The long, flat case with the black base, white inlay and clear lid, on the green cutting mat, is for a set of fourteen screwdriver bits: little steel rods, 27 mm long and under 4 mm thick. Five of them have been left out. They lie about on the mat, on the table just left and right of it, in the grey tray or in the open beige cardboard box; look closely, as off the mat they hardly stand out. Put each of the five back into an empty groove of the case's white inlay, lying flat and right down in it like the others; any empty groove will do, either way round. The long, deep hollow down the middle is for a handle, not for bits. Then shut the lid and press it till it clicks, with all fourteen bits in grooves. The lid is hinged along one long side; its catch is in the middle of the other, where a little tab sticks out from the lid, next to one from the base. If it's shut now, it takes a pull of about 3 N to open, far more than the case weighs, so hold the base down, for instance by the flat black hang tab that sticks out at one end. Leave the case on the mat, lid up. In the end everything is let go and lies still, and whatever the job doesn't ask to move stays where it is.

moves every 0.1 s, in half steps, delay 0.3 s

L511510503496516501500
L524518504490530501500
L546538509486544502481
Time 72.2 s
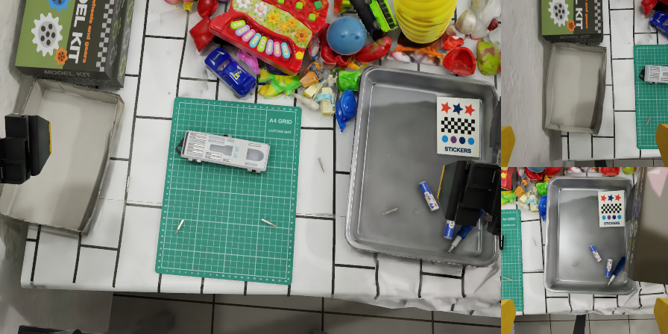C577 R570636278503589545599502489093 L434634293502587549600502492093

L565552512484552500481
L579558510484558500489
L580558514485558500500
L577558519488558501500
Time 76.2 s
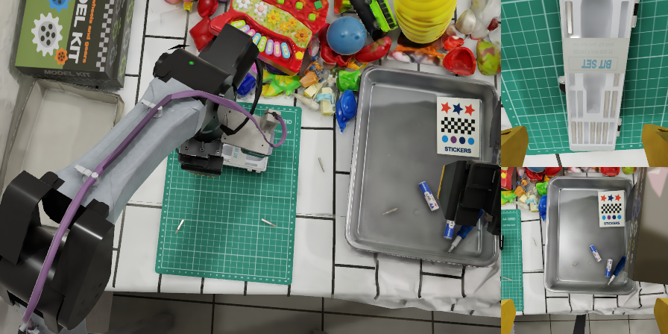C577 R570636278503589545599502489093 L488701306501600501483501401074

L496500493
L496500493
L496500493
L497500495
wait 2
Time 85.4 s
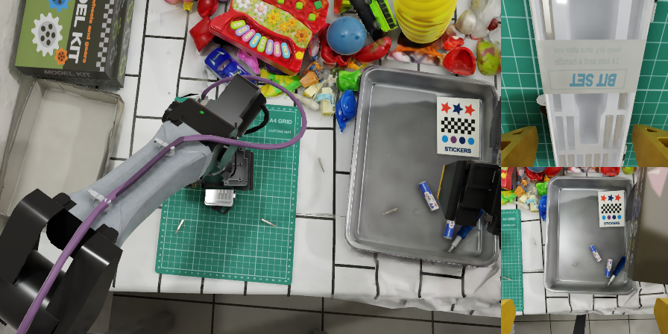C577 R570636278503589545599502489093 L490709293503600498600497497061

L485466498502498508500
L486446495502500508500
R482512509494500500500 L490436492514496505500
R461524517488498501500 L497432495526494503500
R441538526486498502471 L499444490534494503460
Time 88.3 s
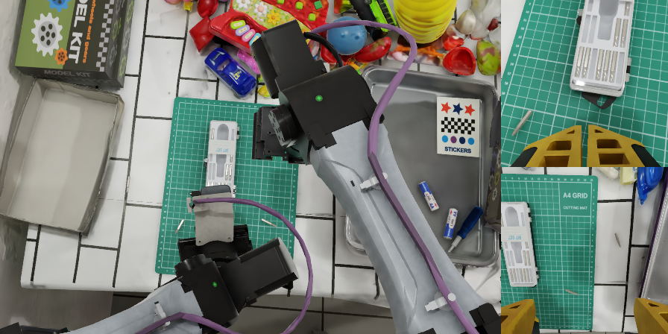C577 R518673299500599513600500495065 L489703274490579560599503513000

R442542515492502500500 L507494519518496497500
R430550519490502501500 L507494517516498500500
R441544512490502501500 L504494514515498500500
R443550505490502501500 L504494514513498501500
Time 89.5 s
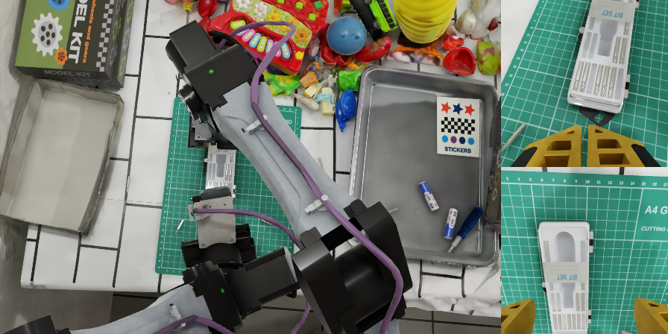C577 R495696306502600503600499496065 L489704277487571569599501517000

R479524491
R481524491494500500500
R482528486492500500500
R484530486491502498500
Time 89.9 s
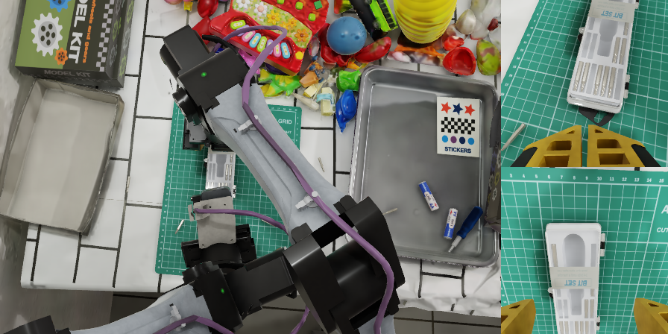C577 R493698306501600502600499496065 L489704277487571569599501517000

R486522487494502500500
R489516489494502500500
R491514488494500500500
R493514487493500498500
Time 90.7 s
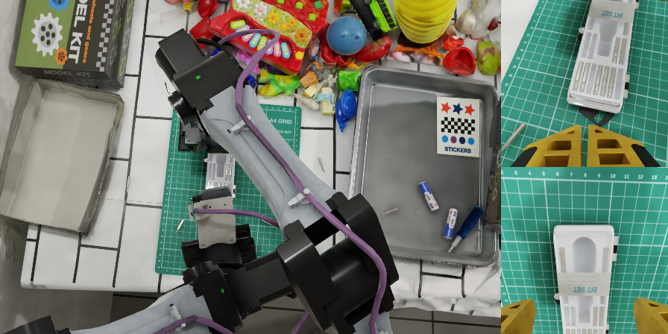C577 R491701306501600501600499496065 L489704277487571569599501517000

R503494497
R505496495
R507500494
R505500495
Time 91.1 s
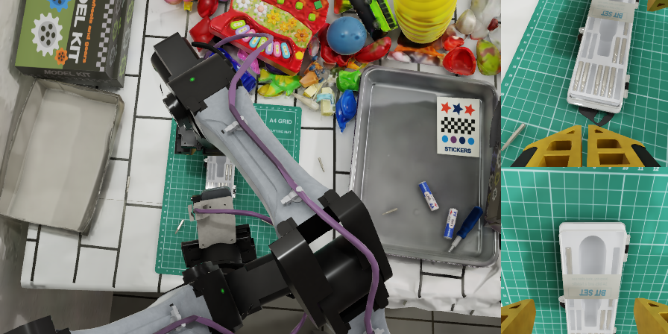C577 R490702305500600500600500496065 L489704277487571569599501517000

R503500497
hold
hold
hold
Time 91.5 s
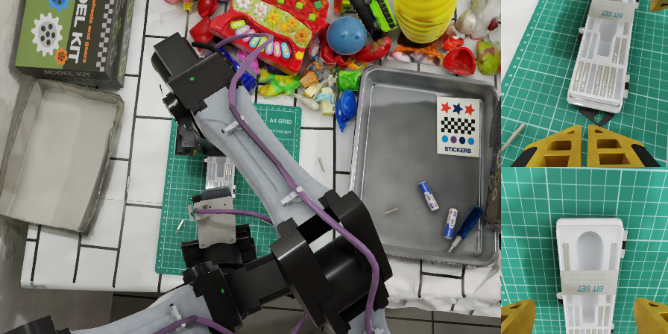C577 R490702304501600498600499496065 L489704277487571569599501517000

R505506505 L506506507
R508512508502502499500 L507512513
R511516510 L510516514
R511520511 L513514517
R511522510 L515510519
R511528510 L513508519
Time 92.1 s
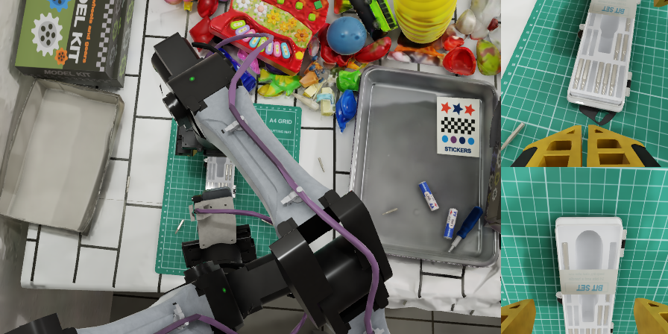C577 R490702304501600498600499496065 L489706277486571569599503517000

R511534510 L511510520
R509534510 L509508518
R509530510 L508504516
R509524510 L506502513
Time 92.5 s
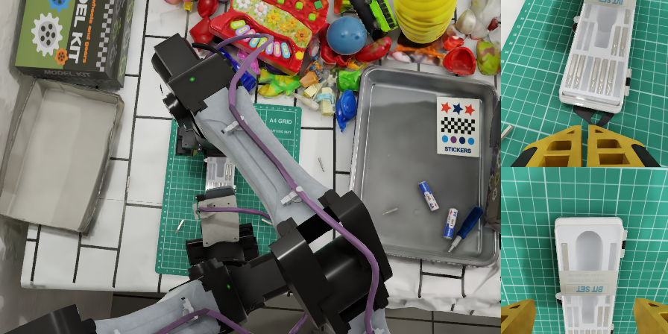C577 R491703304501600498600499496065 L490708278487571569599502517000

R509520510 L505500511
R509518510 L503500510
R509518510 L503500510
R508516508 L501500510
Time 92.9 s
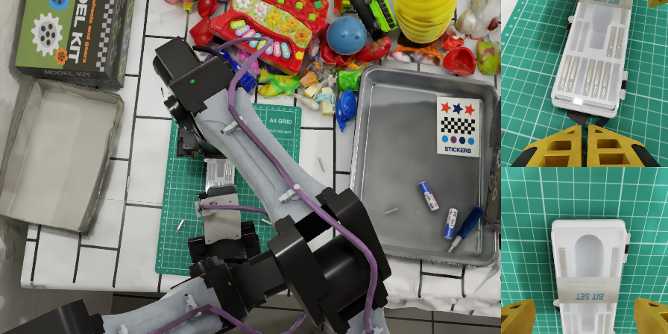C577 R491704304501600498600499496065 L491709279487571569599501517000

R506510507 L502500508
R501504504 L502500506
hold
hold
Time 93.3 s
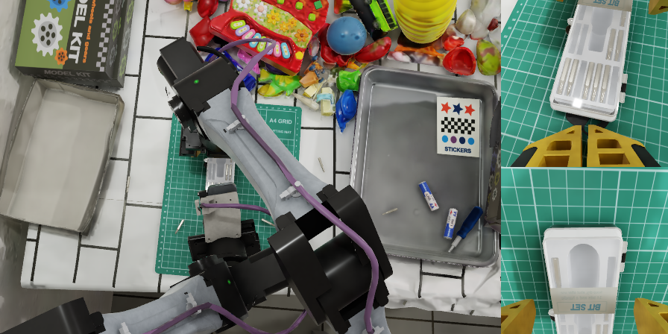C577 R492706305501600498600499495065 L491709279487571569599501517000

hold
hold
hold
R499500498500500500495 L501504502500500500506
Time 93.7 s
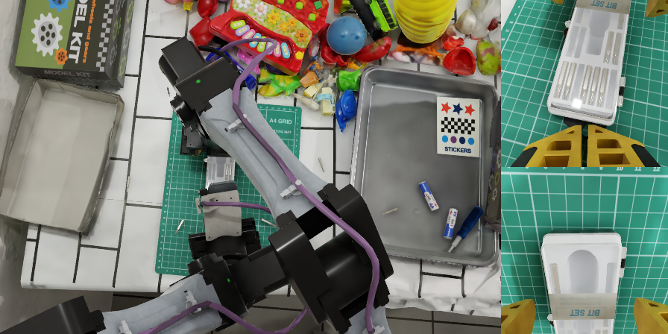C577 R492706306501600499600499495065 L491709280488571569599501516000

R499500498500500500495 L503506503
R499500498500500500493 L503510505
R500500500500500500493 L503510505
R500500500500500500493 L503512503
R500500500500500500493 L502514499
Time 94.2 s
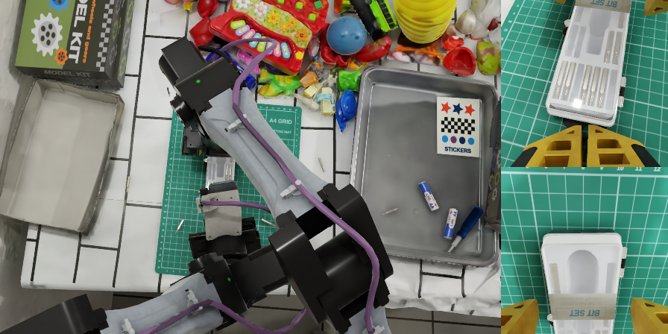C577 R492707306501600499600499495058 L491709280488571569599502516000

R500500500500500500493 L499514498
R500500500500500500493 L499514496
R500500500500500500493 L498514494
R501500498500500500493 L498514494
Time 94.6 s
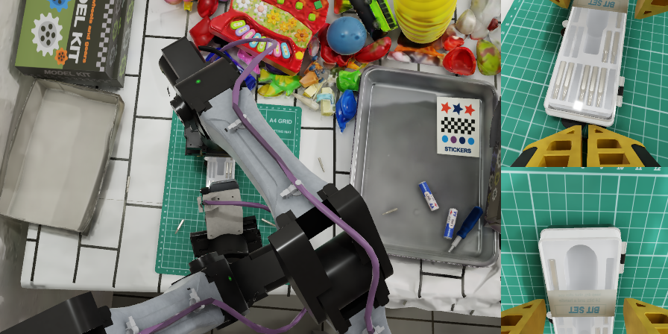C577 R492707306501600499600499495047 L492709281488570571599501516000

R501500498500500500495 L498514494
R501500498500500500495 L498514494
R501500498500502500506 L498514494
L498514494
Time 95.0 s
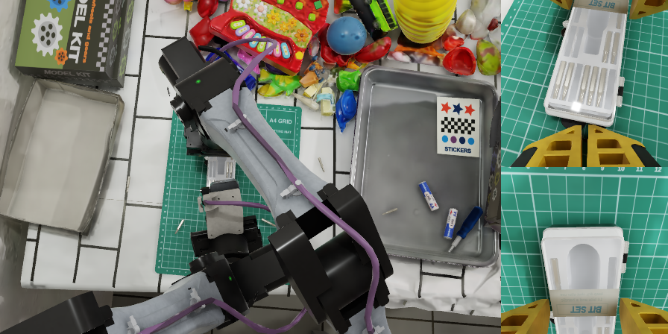C577 R492707306501600499600499495044 L492709281488570571599501516000

R501498498500500508500 L498514494
R501496498500500516500 L498514494
R504494499501500527500 L498514494
R504492499499500535500 L498514494
R504490499499500542500 L498514494
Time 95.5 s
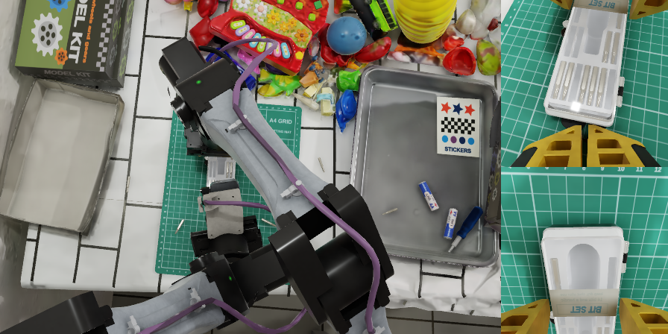C577 R492706306499600500600501495044 L492709281488570571599501516000

R503490497500498546500 L498516494494500500500
R503490497501498549500 L498516492494500500500
R501490498499496552500 L498518492494500500500
R501490496499496552500 L498516492494500500500
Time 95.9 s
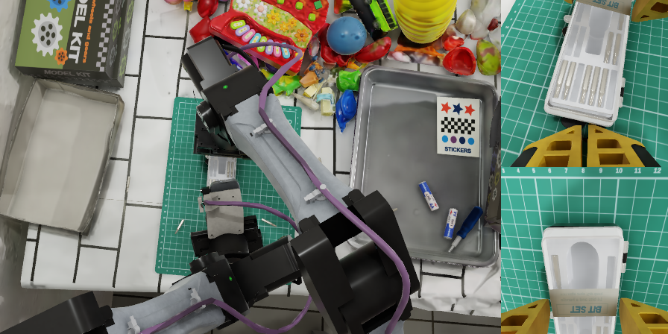C577 R492705306481598502598520494044 L492709281488569571599501516000

R503490495501496551500 L498514492494500500500
R503492495502498553500 L498514492494500500500
R503492495502498553500 L498514492494500500500
R505492497502498553500 L498514492494500500500
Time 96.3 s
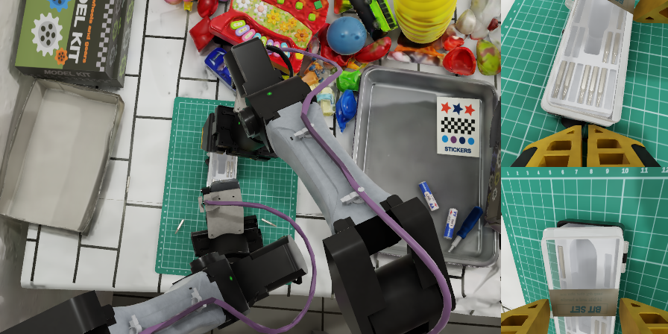C577 R493704306455589502589545494044 L492709281488569571599501516000

R505494497502498553500 L498514492494500500500
R505494497503498551500 L498514492494500500500
R505494497503498549500 L498514492494500500500
R501496496503498534500 L498514492494500500500
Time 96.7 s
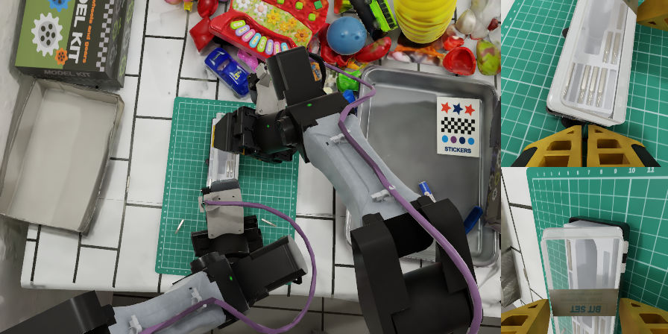C577 R495702306431573503573569495044 L492709281488569571599501516000

R499500498501498520500 L498514492494500500500
R498500499499498511500 L498514492494500500500
R497502497497498505500 L498514492494500500500
R497502495 L498514492494500500500
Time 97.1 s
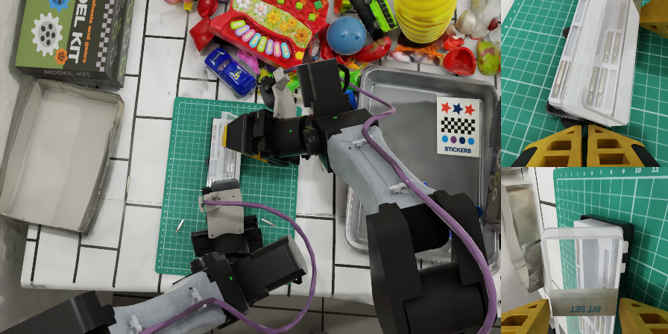C577 R496702306419559505559581497044 L492709281488569571599501516000

R497502497 L498514492494500500500
R497502497 L498514492494500500500
R497502497 L496514493494500500500
R497502497 L498514492494500500500
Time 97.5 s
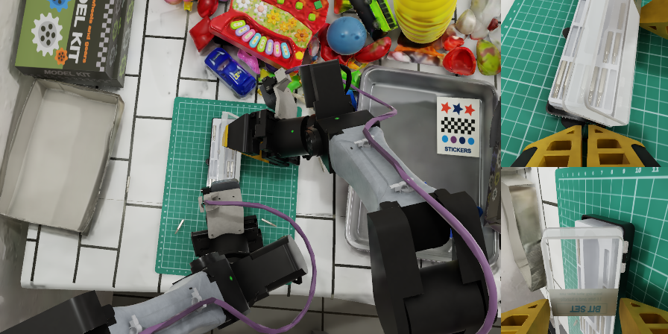C577 R496702306419558505558581496044 L492709281488569571599501516000

R499502496 L498514492494500500500
L496514493494500500500
L496514493494500500500
L498514492494500500500
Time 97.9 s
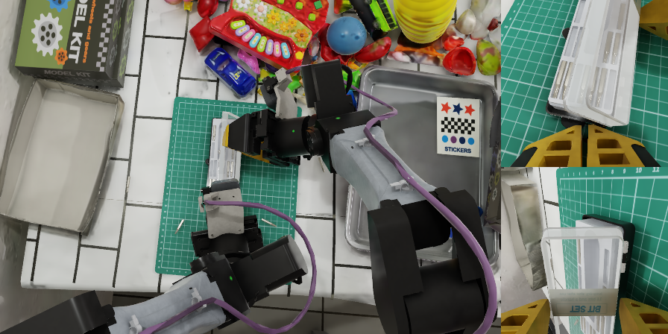C577 R496702306418557504557582496044 L492709281488569571599501516000

L498514492492502500500
L496514493492502500500
R500502500500500500514 L498514492492502500500
R500500500500500500513 L496514493494500500500
R504492501502500499510 L496514493494500502500
R509480504 L496514493494500500500
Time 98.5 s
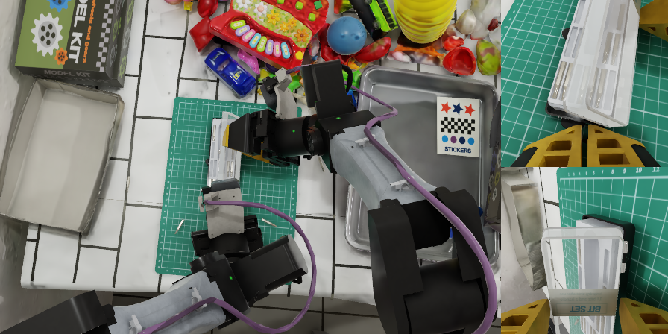C577 R496702306418557504557582496048 L492709282488569571599501516000

R509474504502500483510 L495514491494500500500
R507468502500500467509 L495514491492500500500
R507472502499502451511 L495514491492500500500
R507478502501502440506 L495514491492500500500
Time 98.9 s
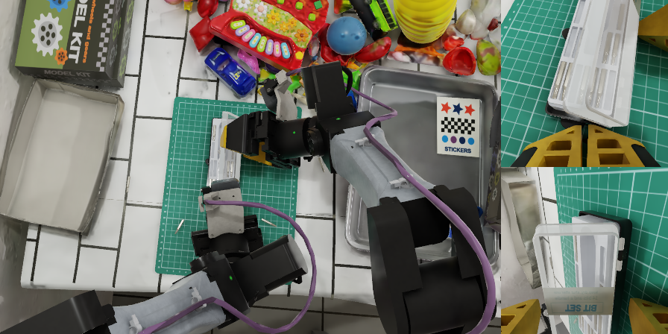C577 R496702305417556503556583496061 L492709282488569571599501516000

R507478504504502437507 L495514491494500500500
R510478508506502436500 L495514491494500500500
R512474513508502438505 L495514491494500500500
R514478515508504438500 L495514491492500500500
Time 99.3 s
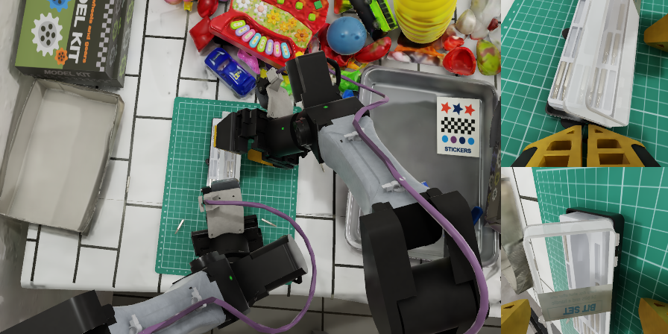C577 R496704304433574498574567493073 L492709282488569571599501516000

R516482514506504438500 L495514491492500500500
R520490511502506437500 L497514490492500500500
R521494509501506435500 L495514491494500500500
R523492508501506435500 L495514491494500500500
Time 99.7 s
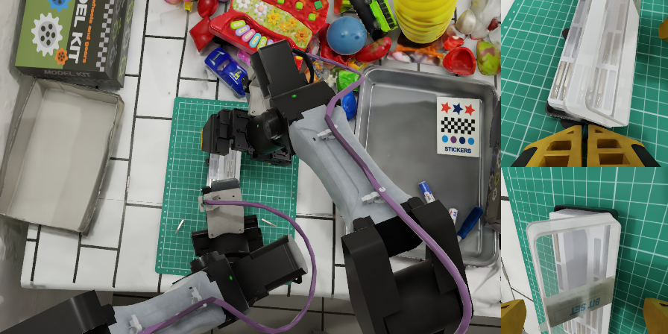C577 R495703304456590499590544497078 L492709282488569571599501516000

R522482506501506435500 L495514491494500500500
R523476508504506437500 L495514491492500500500
R524474506504506451500 L495514491492500500500
R525472502506506467500 L495514491492500500500
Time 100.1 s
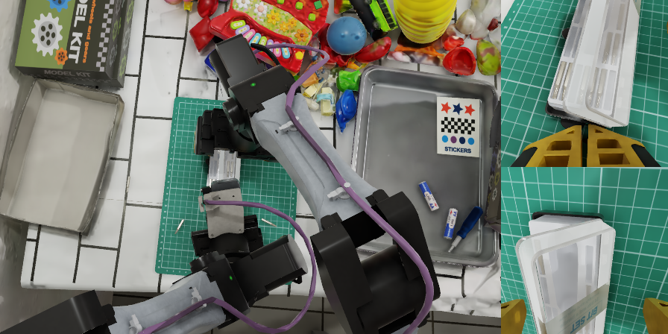C577 R495705305483598497598517497078 L492709282488569571599501516000

R525472502505506480500 L495514491494500500500
R517472508507506488500 L495514491494500500500
R509472512508506492500 L495514491494500500500
R507472513509504494500 L495514491492500500500
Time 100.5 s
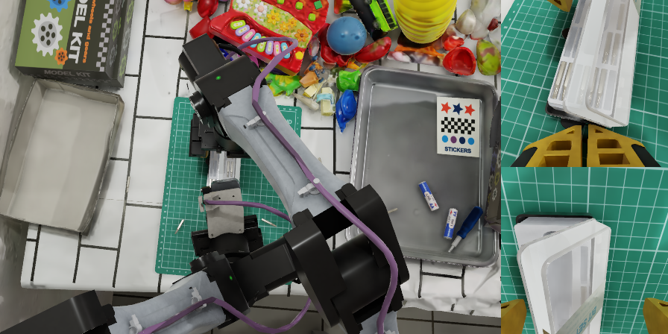C577 R497706304500600495600500497078 L492709282488569571599501516000

R503474512509504495500 L495514491492500500500
R500480508507502496500 L495514491492500500500
R498482507 L495514491494500500500
R495484505 L495514491494500500500
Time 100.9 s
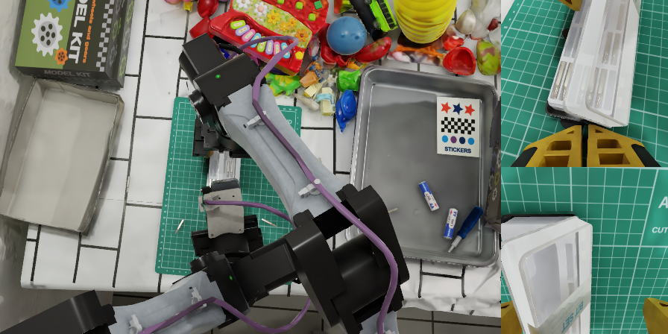C577 R499704305503600496600497495078 L492709282488569571599501516000

R494490502 L495514491494500500500
R498494499 L495514491492500500500
R498496499 L495514491492500500500
R499496498 L495514491492500500500
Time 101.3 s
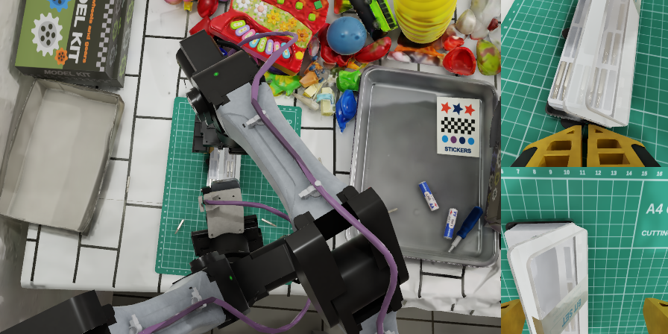C577 R499703305505600498600495494078 L492709282488569571599501516000

R500496500 L495514491494500500500
R500496500 L495514491494500500500
R500496500 L495514491494500500500
R499496498 L497514490492500500500
R500496500 L495514491492500500500
L495514491492500500500
L495514491494500500500
L495514491494500500500
L495514491494500500500
L495514491492500500500
L495514491492500500500
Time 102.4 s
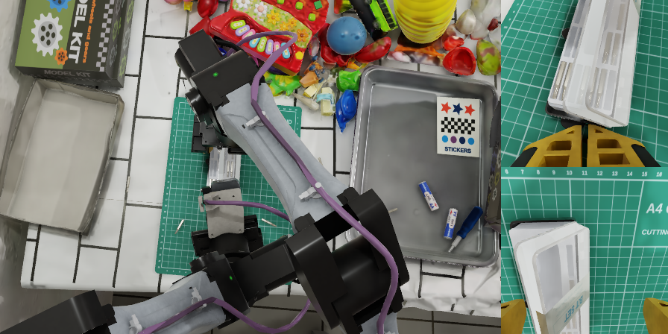C577 R498702306504600499600496494078 L492709282488569571599501516000

R508502498497500490500 L495514491492500500500
R516500498497500480500 L495514491494500500500
R520494497499500480500 L495514491494500500500
R519492501499500482500 L495514491494500500500
R525496500498502486500 L497514490492500500500
R527492501497502490500 L495514491492500500500
R528488503498502492500 L495514491492500500500
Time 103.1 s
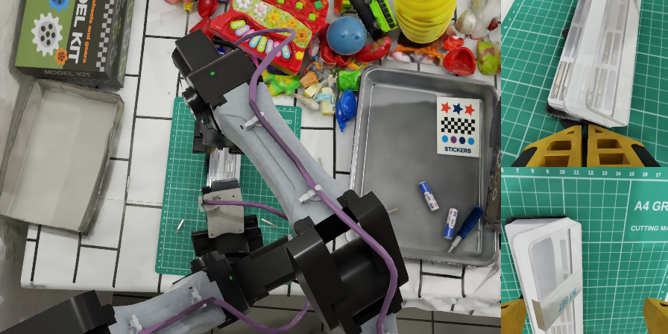C577 R500700305510600499599490495078 L492709282488569571599501516000

R532482504498502494500 L495514491494500500500
R538480504 L495514491494500500500
R547478506 L495514491494500500500
R553486505 L495514491492500500500
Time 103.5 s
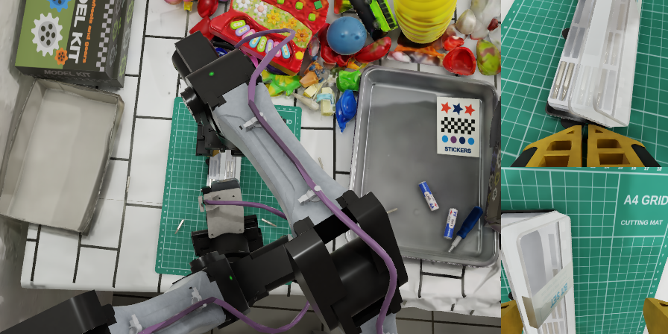C577 R502700304512599498599488496078 L492709282488569571599501516000

R556496500498500494500 L495514491492500500500
R552510501 L495514491492500500500
R549518504500498500500 L495514491494500500500
R538522511504500507500 L495514491494500500500
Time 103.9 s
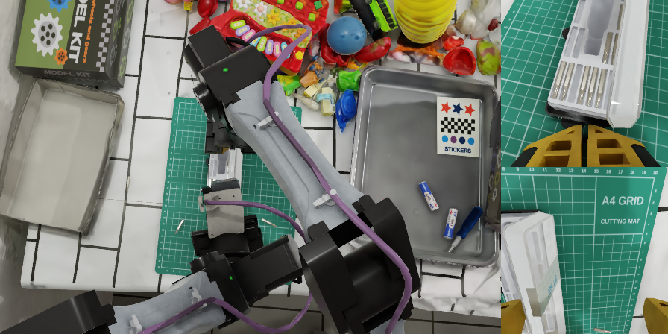C577 R507697304512599498599488495078 L492709282488569571599501516000

R529520517506500515500 L495514491494500500500
R518516522507500519500 L497514490492500500500
R510516522508498521500 L495514491494500502500
R497500521507498517500 L495514491494500502500
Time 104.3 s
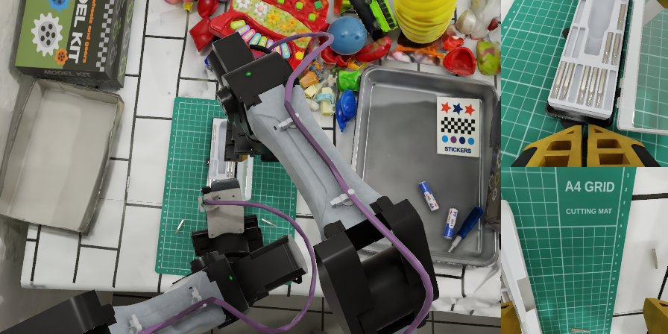C577 R514700301513599495599487495078 L492709282488569571599501516000

R485484521507498511500 L496512493494500502500
R485480521506498509500 L495514491494500502500
R487482522506500507500 L495514491494500502500
R491484519506500507500 L496512493494500502500
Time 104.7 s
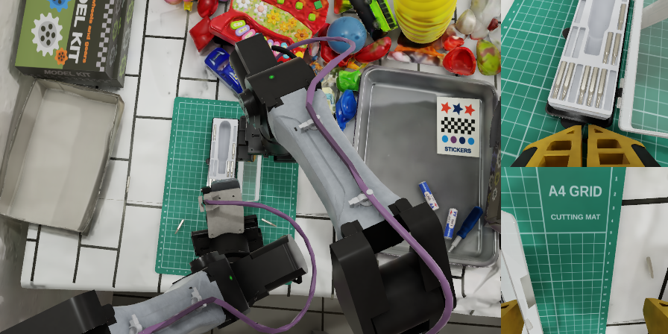C577 R516701302508600496600492495078 L492709282488569571599501516000

R492486517504500507500 L495514491494500502500
R491488515503500505500 L495512491494500502500
R491488515503500505500 L496514493494500502500
R493490512 L496512493494500502500
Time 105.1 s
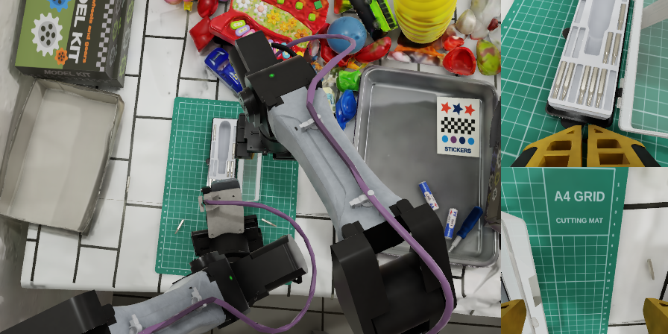C577 R515700302507600497600493495078 L492709282488569571599501516000

R498496507 L496512493494500502500
L496512493494500502500
L495514491494500502500
R501504498 L496512493494500502500
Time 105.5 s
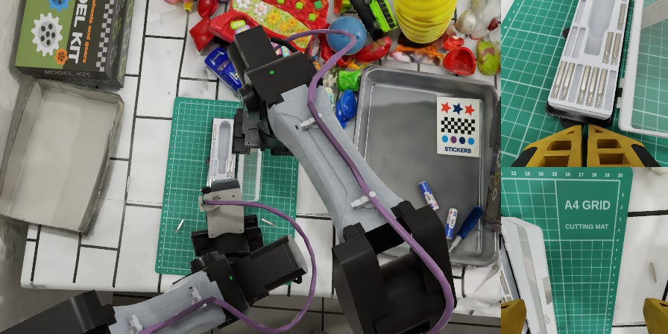C577 R514698304505600499600495495078 L492709282488569571599501516000

R501504498 L495514491494500502500
R501504498 L496514493494500502500
R501504498 L495514491494500502500
R502504499 L495514491494500502500
R502504499 L496512493494500502500
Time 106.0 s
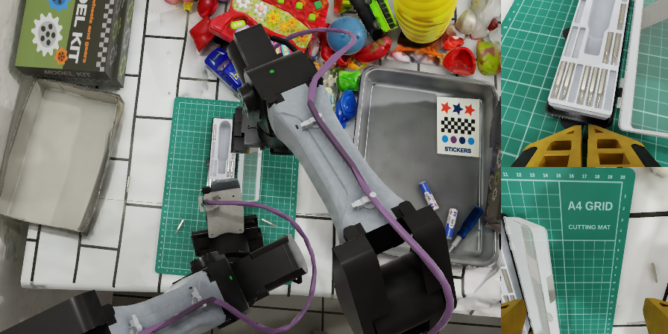C577 R513698304504600499600496495078 L492709282488569571599501516000

R502504499 L496512493494500502500
R502504499 L495512491494500502500
R502504499 L495514491494500502500
R500504500 L495514491494500502500
R502504499 L496512493494500502500
R500504500 L496512493494500502500
L496512493494500502500
R500504500 L495514491494500502500
L495512491494500502500
R504488499500506500500 L497502495494500502490
R505472497500510500500 L499490496494500502500
R522448490501524502500 L500478494494500502500
R537430484501540502500 L502466493
R537434484501538502500 L502466493
R546424477505542503500 L498460494496504499500
R551424472505546503500 L497456497493506498500
